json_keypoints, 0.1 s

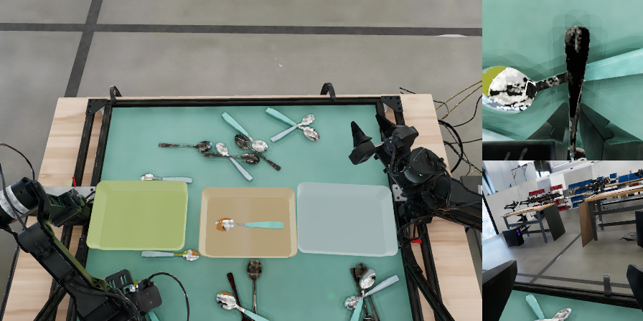R 188 -318 196, 90 43 1, 42 -87 -26, 80. L -255 267 23, -1 -1 -100, -91 -42 2, 7. Camera -290 -16 1016, 42 2 -91, 0 -100 -2
{"right": {"points": [80.0, -370.3, 195.5, 167.3, -275.0, 209.2, 209.1, -361.9, 183.2]}, "left": {"points": [-254.2, 268.5, 142.9, -267.8, 261.0, 23.1, -243.1, 272.3, 22.7]}}

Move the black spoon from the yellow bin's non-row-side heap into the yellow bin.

{"right": {"points": [79.9, -370.3, 195.5, 167.3, -275.0, 209.1, 209.0, -361.9, 183.2]}, "left": {"points": [-254.2, 268.3, 157.7, -264.3, 262.6, 37.9, -246.2, 271.0, 37.6]}}
